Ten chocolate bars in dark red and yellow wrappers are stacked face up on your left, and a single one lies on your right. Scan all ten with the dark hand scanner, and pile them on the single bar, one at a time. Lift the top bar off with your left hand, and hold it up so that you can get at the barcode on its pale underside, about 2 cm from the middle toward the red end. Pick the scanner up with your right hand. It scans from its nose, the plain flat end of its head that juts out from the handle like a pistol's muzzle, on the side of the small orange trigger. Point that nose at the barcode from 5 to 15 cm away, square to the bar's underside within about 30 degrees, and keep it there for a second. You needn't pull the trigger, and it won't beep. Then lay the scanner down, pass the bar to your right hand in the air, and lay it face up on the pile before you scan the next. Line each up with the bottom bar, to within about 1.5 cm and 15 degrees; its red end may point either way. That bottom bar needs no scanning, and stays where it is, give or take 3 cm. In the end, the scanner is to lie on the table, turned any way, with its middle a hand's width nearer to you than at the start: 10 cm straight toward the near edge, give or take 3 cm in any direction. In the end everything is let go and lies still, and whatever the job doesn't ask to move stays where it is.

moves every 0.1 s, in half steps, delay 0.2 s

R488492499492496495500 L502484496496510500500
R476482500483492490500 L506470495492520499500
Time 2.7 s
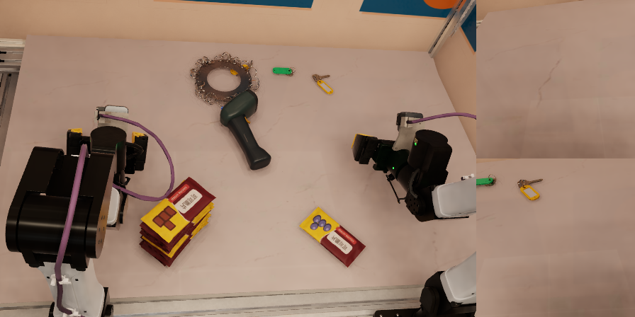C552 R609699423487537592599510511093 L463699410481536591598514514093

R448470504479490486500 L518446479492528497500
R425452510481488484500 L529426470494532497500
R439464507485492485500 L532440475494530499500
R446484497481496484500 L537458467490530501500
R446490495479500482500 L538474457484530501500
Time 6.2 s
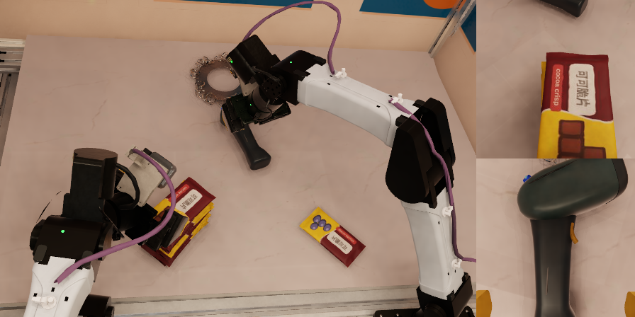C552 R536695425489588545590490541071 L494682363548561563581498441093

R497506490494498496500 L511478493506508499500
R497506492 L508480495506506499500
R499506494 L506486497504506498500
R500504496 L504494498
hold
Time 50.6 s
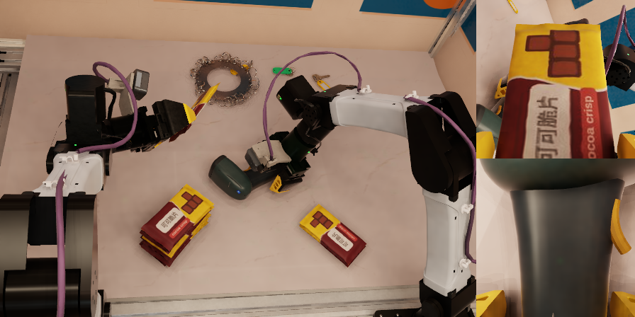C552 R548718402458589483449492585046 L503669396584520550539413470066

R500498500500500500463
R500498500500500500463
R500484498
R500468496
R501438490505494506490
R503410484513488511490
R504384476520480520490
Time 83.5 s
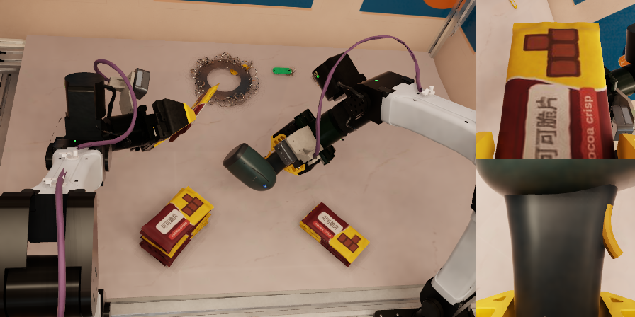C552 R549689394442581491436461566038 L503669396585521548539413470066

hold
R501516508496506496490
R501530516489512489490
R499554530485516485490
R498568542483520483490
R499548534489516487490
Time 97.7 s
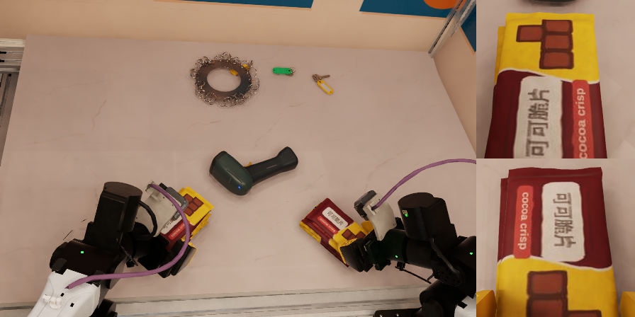C552 R588710366451571550572500570066 L499703361549565558578498437093

R493508493500492504490 L497498508
R495508494500492504490 L497498506
R495508494500494502490 L497498506
R496502496 L500498504502500502495
R498502496 L500498502500500500495
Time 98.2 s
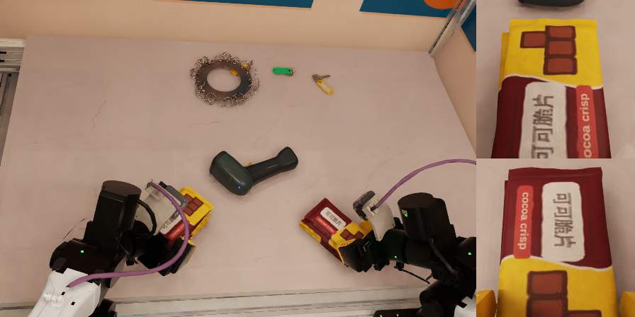C552 R588710366449570550571501571066 L499703361549564559578499437093

hold
hold
hold
hold
hold
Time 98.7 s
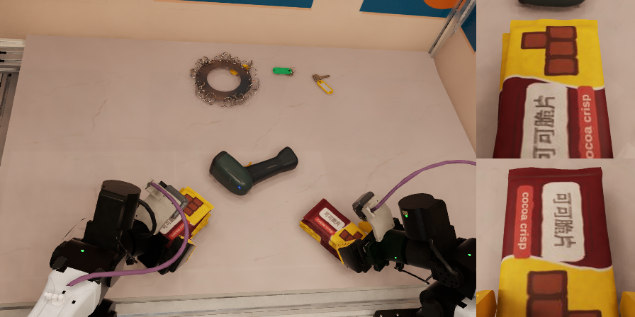C552 R587710366448570549569501572066 L499703362549564559577499437089

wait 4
L500498500500500500491
L500498500500500500491
L500498500500500500495
hold
hold
hold
R502502498498500500528 L500498500500500500460
R502502500498500500528 L500498500500500500460
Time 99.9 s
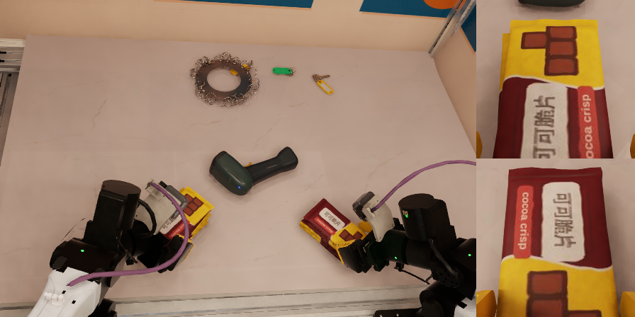C552 R587710366448570549569501572066 L499703362549564559577499437080

R500502498498500500524 L500498500500500500460
L500498502500500500460
L500498500500500500460
hold
R500492498
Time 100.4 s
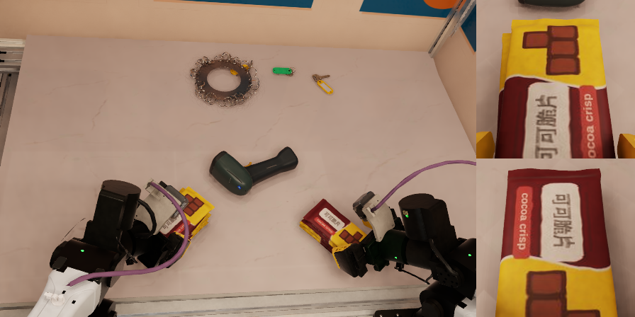C552 R587710366448570549570501572092 L499703362549564559577499437066

R500480498
R494460505 L500484504
R487436515 L501468508
R471432532506490501500 L502452518497498492490
R462448541504480496500 L502448524491498483490
R454466546503466490500 L504454526482496470490
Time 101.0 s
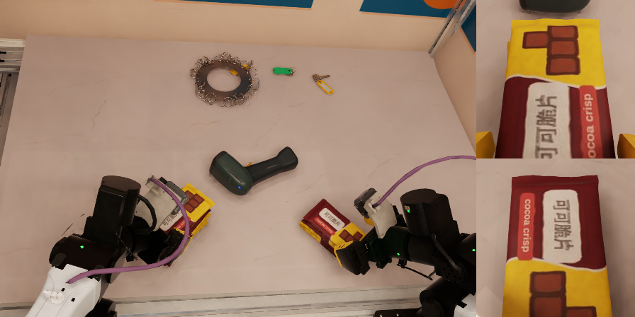C552 R587706366448571548569501572092 L499699363549563560578499437066

R447462558509454493500 L508458527479498462490
R436450565516446497478 L516456527478500456490
R432448568520440500478 L520452530476500452490
R430452564520438498489 L521448532478500450490
R432458564520436498500 L521446536480500448490
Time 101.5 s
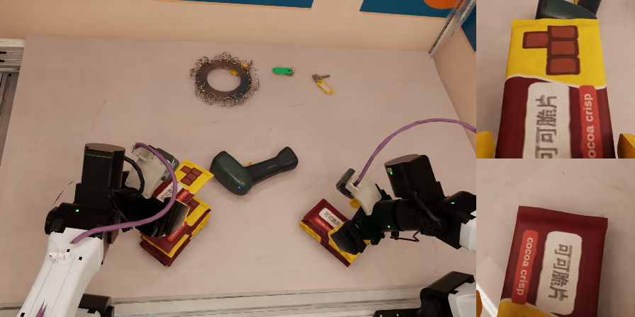C552 R581704373448579532554501584077 L498690370557560556579480442066

R435464561518436496500 L519446538480500448490
R441472555515438493500 L518442542482498448490
R446480548509438491500 L518440546484498448490
R450486542505440488500 L518442546482498448490
R453492538503440486500 L516444548482498448490
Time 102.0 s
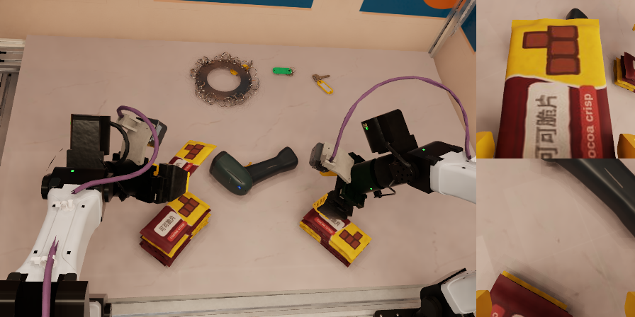C552 R570699386443580518520492598071 L500683378570551549571449451066

R457498532501440486500 L516444548482498450490
R457500528499438484500 L514444549482498450490
R460506525497440484500 L512446549482498450490
R471508506493454487500 L509456535487498463490
R474510496491458489500 L510464529491500469490
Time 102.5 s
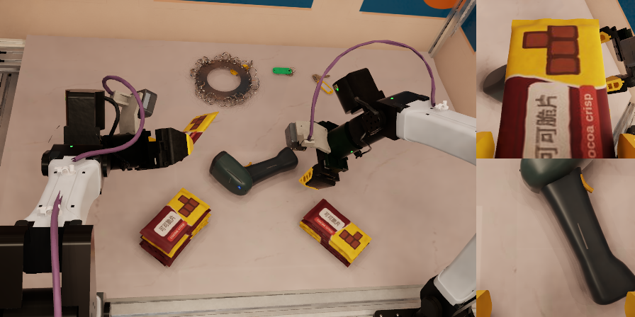C552 R560697399446584504486487598071 L502675388581536547555425463066

R479512490489462489500 L508468527494500475490
R474510498491464489500 L508474529496500480490
R478512494491468491500 L506478525497500484490
R485516487489474491500 L505482514499502488490
R489518487489478491500 L505486506501502492490
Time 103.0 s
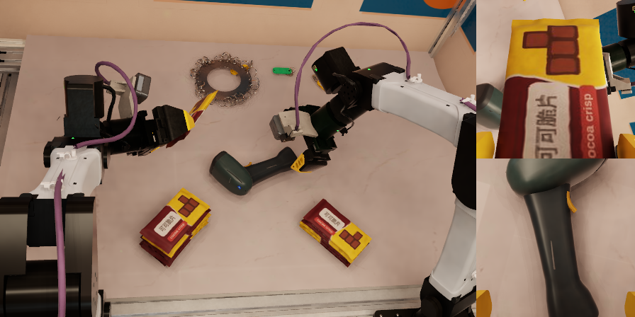C552 R555697405451587494464486592071 L503671394584526547543415471066

R489520487489482491500 L506490503503502494490
R487520489491484493500 L504494502
R487520491491484493500 L504496500
R489518491491486493500 L504498498
R493516489491488493500 L504502498
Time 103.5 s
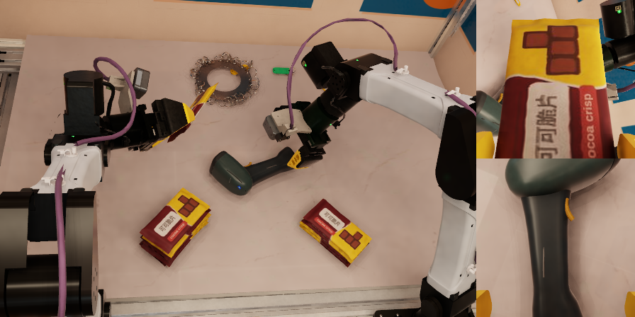C552 R553698407454588489454487588071 L503669396585523547540413471066

R497516484491492493500 L504504498
R500514480489494493500 L502506498
R500514482491496493500 L502508498
R497514484491496493500 L500508496
R499512486492496495500 L500508496
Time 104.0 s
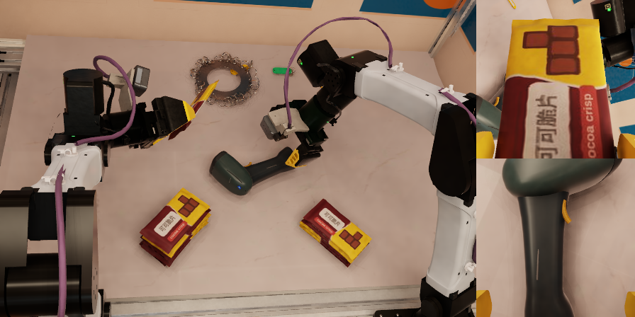C552 R552698408455589487451487586071 L503668396586521547539413469066

R501510490494498496500 L500508496
R502504496 L500506496
L500504498
hold
hold
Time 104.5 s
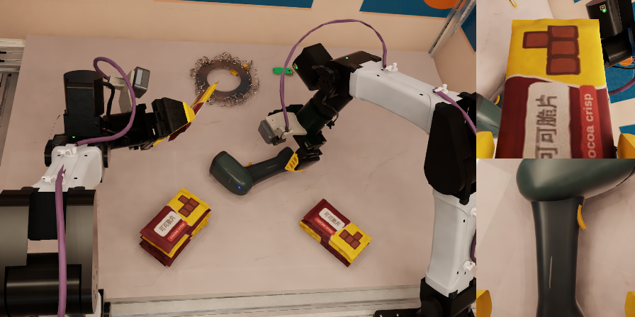C552 R552700406458589483449492586071 L503669396586522547539413470066

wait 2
R496520500
R492540499
R486560501
R486578501
R484580505
R485576507
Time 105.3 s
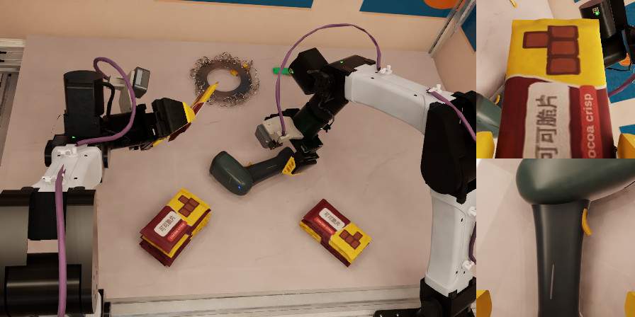C552 R550704405459589481448493585071 L503669396586522547539413470066

R485558511506504504500
R489546511506504504500
R491528511506504504500
R495518510504504502500
R497512506504504502494
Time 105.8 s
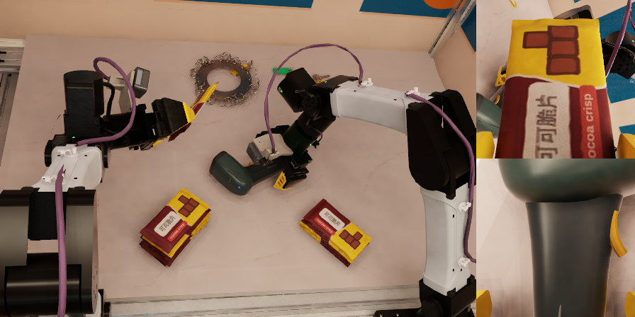C552 R548716404459589481447494584071 L503669396586522547539413470066

R498512504502504502494
R498512502
R500512500
R500510500
R500504502
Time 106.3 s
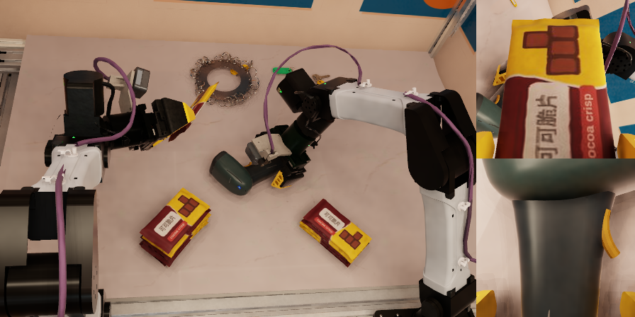C552 R548717405458589482447492585066 L503669396586522547539413470066

R498500504502502500494
R500500502500500500494
hold
hold
hold
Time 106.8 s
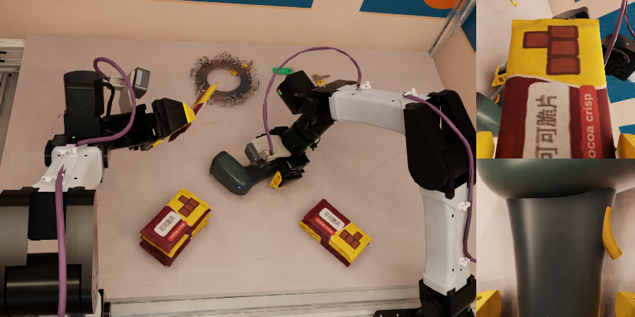C552 R548718405457589483448491585061 L503669396586522547539413470066

hold
R502500498500500498494
R502500498500500498494
hold
hold
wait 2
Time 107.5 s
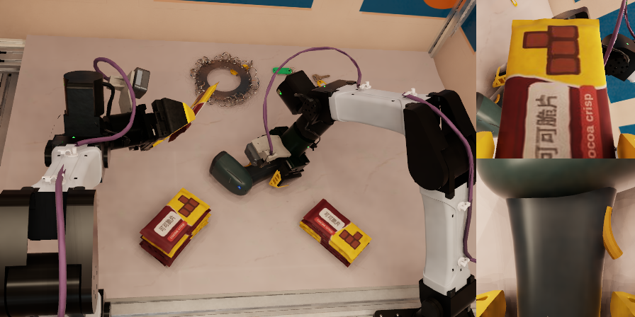C552 R548718405458589483448491585055 L503669396586522547539413470066

R500500498500500500460
R500500498498500500460
R502500498498500500463
R502500498498500500463
R502500498498500500463
R502484496
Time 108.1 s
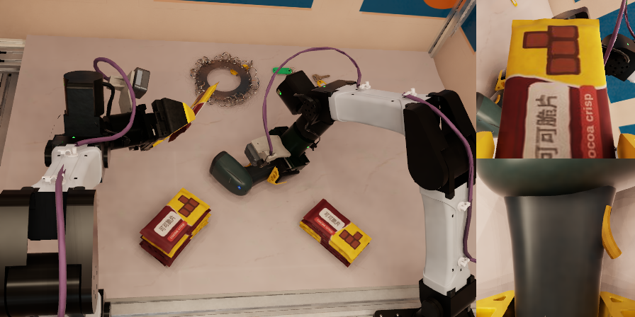C552 R548718405458589483448491585038 L503669396586522547539413470066

R503468494
R503438486505494506490
R504410478513488511490
R503384470522482520490
R499362468530476529490
R493356467535472535490
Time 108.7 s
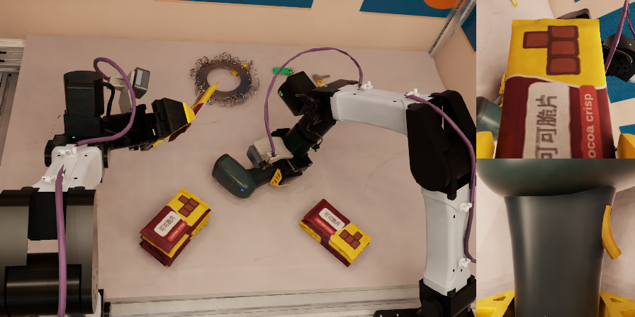C552 R550716403459589482447493584038 L503669396586522547539413470066

R489362465535468539490
R487382463531470537490
R483394464527470536490
R480418476521478532490
R479434488516484527490
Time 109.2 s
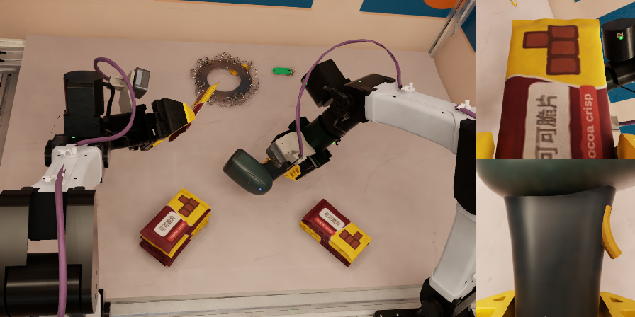C552 R552698396452587490438474574038 L503669396586522547539413470066

R478446494512488523490
R478450496510492521490
R480450496508492521490
R480450496508492521490
R480454498508494519490
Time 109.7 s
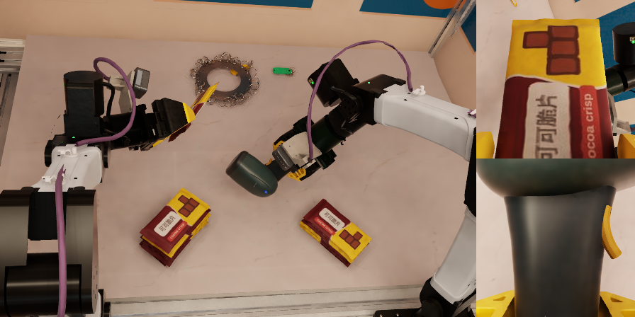C552 R552695394449585490435469569038 L503669396586522547539413470066

R484464501507496515490
R488480505505498510490
R492494505504500504490
R496500506
R498502504
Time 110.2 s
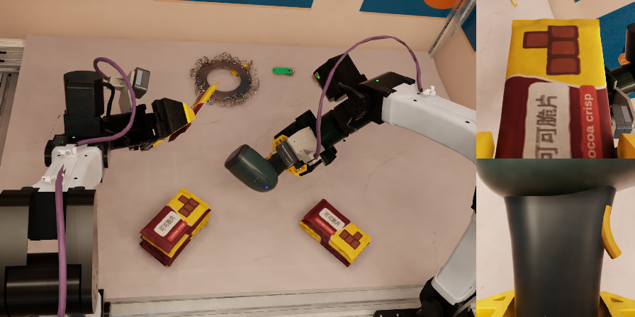C552 R550689393442581490436462567038 L503669396586522547539413470066

hold
R502504502
R502504502
R502504502
R504504502
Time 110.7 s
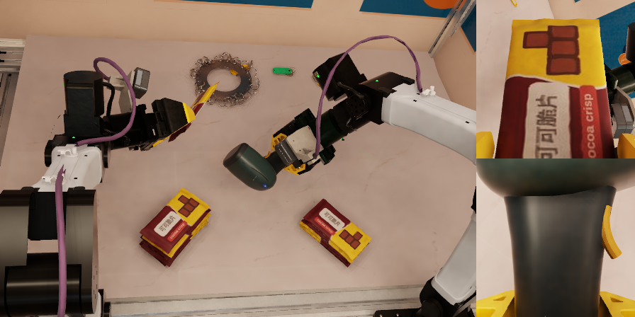C552 R549689394441581491436461566038 L503669396586522547539413470066

R504504500
R502504500
R504504500
R502502500
R502502502
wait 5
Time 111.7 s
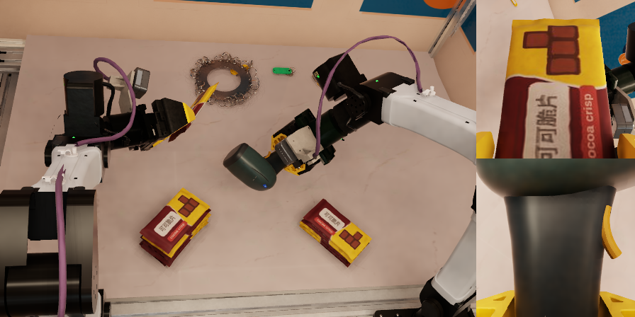C552 R549689394441581491436461566038 L503669396586522547539413470066

hold
hold
hold
hold
R499514508494504496490
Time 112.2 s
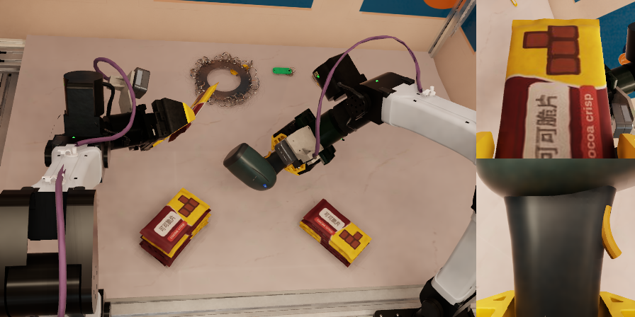C552 R550689394442581492436461566038 L503669396586522547539413470066

R499528516489510491490
R497554530483514487490
R497576540479518482490
R501564532483514485490
R501566534485514485490
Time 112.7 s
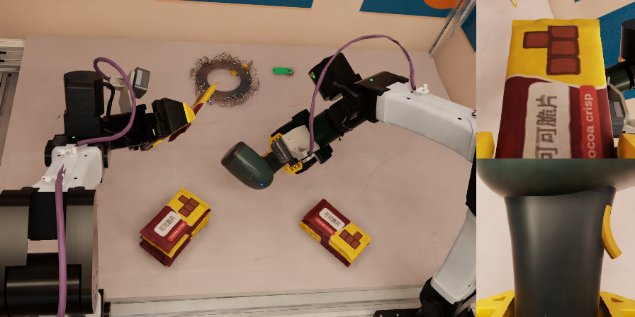C552 R549693396444582490437466570038 L503669396586522547539413470066

R499564540487516487490
R497550536489512491490
R501564536487514489490
R503572538487516487490
R503556536491514489490
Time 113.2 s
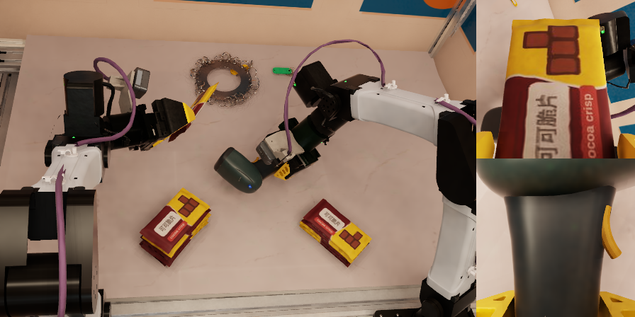C552 R548705400451586486440479577038 L503669396586522547539413470066

R505556531489516487490
R506552525485516487490
R504544522489514489490
R507542515491510491490
R511532507495506494490 L508510501505506506490
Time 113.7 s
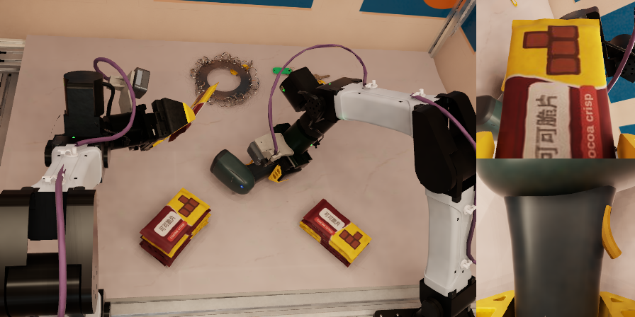C552 R547714405456588484446488583038 L503669396586522547539413470066

R509522507496504496490 L516518499511512511490
R510520505 L524528500520520520490
R510520505 L530536503526528524490
R510520505496502498533 L532538505530532529490
R510520503496502498533 L532532507534534529490
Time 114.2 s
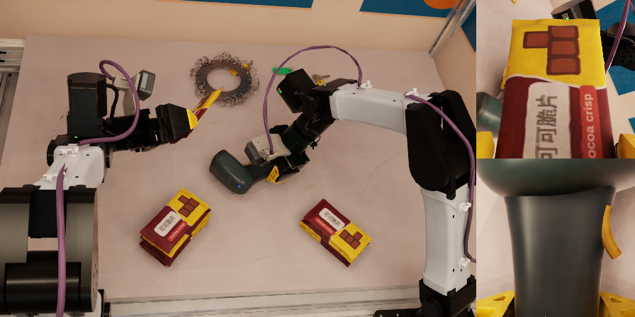C552 R547717405457589484448490585038 L505671395587524544542417462066

R510508503496500498528 L534530503535536531490
R510496501 L534532501535536531490
R516466501 L536534501533536531490
R524440498 L536536499533536531490
R535420489490504501500 L534532501530534529490
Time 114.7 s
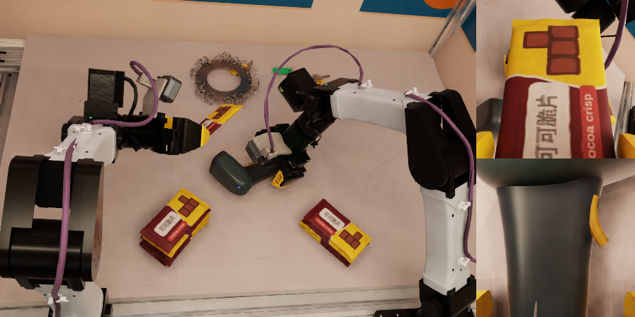C552 R548717407457589485449490585070 L510677396589533532546437438066

R540404481488508505500 L532530501526530526490
R536394477487508511500 L526526500522526522490
R528380472487512517523 L528524500520526522490
R525376468484514519523 L528522502518526522490
R523388464482514519512 L530520503516524521490
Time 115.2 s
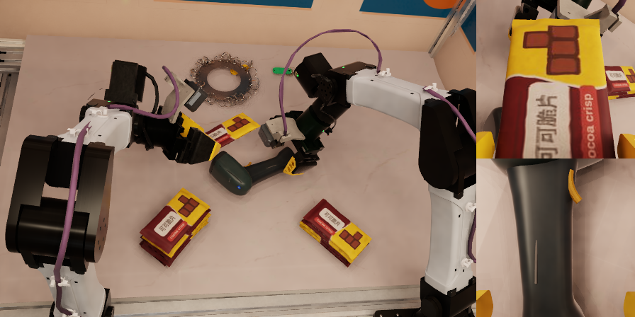C552 R554707410455588485454492589076 L516681396587542523542459419066

R519386462480516520500 L530520501516524521490
R518384457478518520500 L530522501516524521490
R516388457480516520500 L528520502514522519490
R490392449478518522500 L532520503518524522490
R467396441478520524500 L534520503520526524490
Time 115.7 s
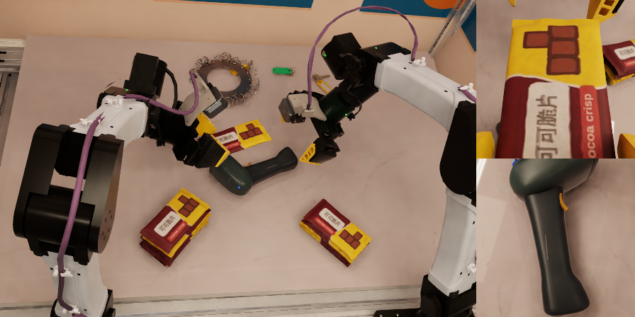C552 R558690408445582484465495594092 L521683397584551518533477408066

R465418445480518520500 L530516503514522519490
R450448450480516520500 L532516503512520519490
R443478457482516521500 L532518503509518517490
R453494466485512517500 L528516502505514512490
R458500476493508513500 L518514502499508508490
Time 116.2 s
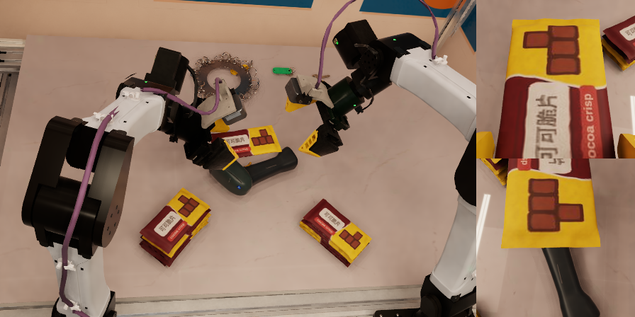C552 R554679403435575485478501598092 L526684398579559515522495403066

R463494485499504512500 L508512501496504506490
R471492485501500510500 L506510501494502503490
R471494483503498510500 L508508501492502501490
R473496484503496508500 L508508501492502499490
R476502480501496508500 L508508499492502499490
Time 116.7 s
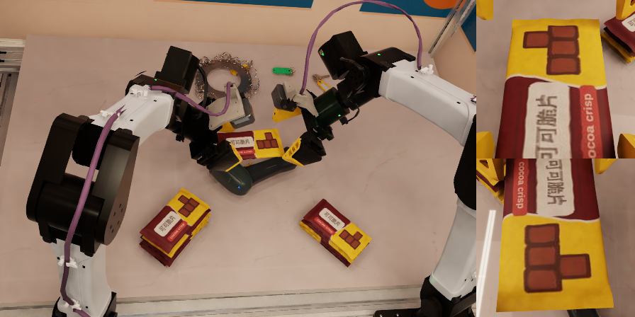C552 R548682401433572484484506598092 L528685398577562515519500402066

R477496482501496506500 L506504497494502499490
R481500482501496506500 L504500496
R481502484501496506500 L504496498
R481506484
R479508482
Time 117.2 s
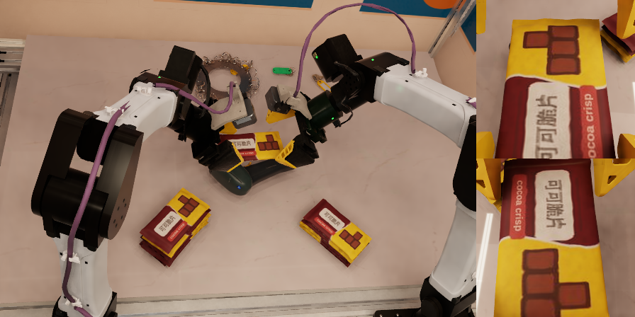C552 R545684401431571485484505599092 L529686399576563512518497402066

R483506485
R487504485
R491502485
R491502485
R493502485
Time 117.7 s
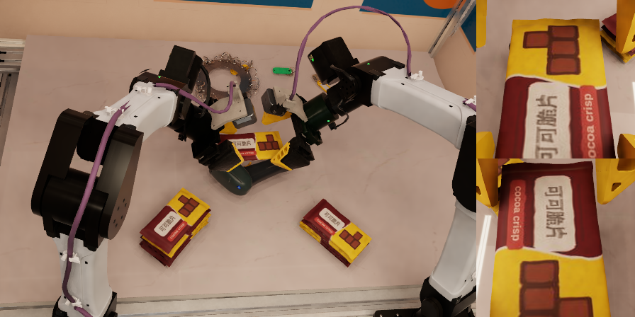C552 R543685400431571486484504599092 L529686399576563512518497402066

R493502483
R493502485
R495496490
R496492496
R498490498
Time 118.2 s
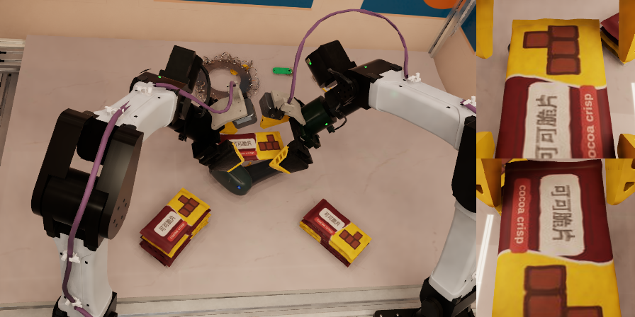C552 R542686399431571484483505598092 L529686398577563512518497402066

R500492498
R500492498
R500494500
R500494500
R502494500
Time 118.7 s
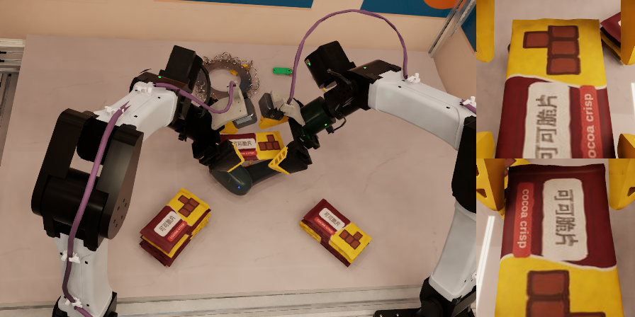C552 R542686398430570484482505598092 L529686398577563512517497402066

R502494500
R502494500
R502494500
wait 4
R500502500498500500460
R500502500498500500460
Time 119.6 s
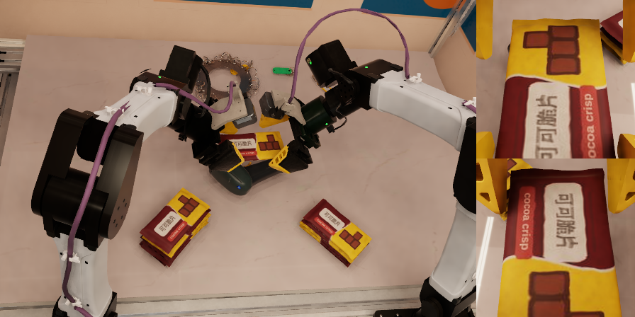C552 R542685398430570484482504598092 L529686398577563512517497402066

R500502500498500498460
R500500500498500500460
R500502500498500500460
R500502500498500500460
L498500502502500500529
